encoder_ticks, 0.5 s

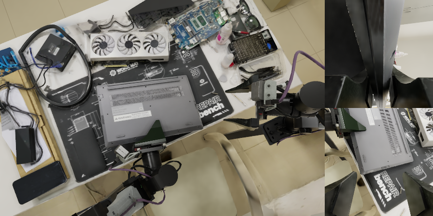R joints 61 39 32 -12 2 -2, 141 -154 205, 48 82 -32, 87 -50 4, 77. L joints -82 107 31 50 -68 -100, 192 53 78, 96 -21 -16, 10 -28 96, 21. Camera 106 67 812, 17 -8 -98, -42 -91 0
2747,2486,2416,1909,2069,2027,77,1110,3264,2399,2620,1273,911,21

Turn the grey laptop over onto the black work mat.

2673,2492,2413,1911,1960,2106,78,1058,3151,2360,2656,1247,941,0
